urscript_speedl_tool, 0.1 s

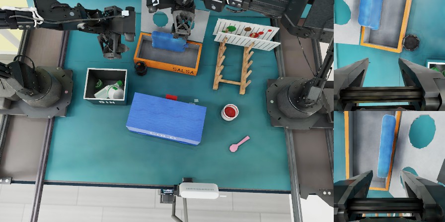R 44 693 491, -17 98 7, 7 -6 100, 48. L -124 678 433, 44 86 25, -2 29 -96, 49. Camera 836, 1 96 26, 100 -1 0

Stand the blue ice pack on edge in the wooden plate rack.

speedl(in_tool([0.006, -0.005, 0.027, 0.07, -0.06, 0.28]), a=5) # right
rq_move(67) # right
speedl(in_tool([-0.051, 0.038, -0.053, 0.10, -0.38, -1.43]), a=5) # left
rq_move(64) # left
